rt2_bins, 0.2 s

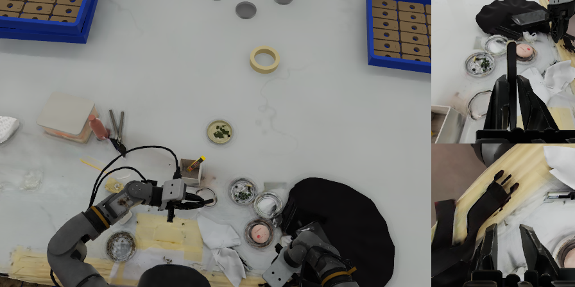R 138 -210 37, -29 22 -93, 65 76 -2, 24. L 281 9 122, 7 -92 -39, -100 -9 2, 10. Camera 39 -40 1030, 42 2 -91, 11 -99 2

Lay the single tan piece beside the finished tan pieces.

0 126 127 127 126 125 140 181 131 129 131 123 127 137 243
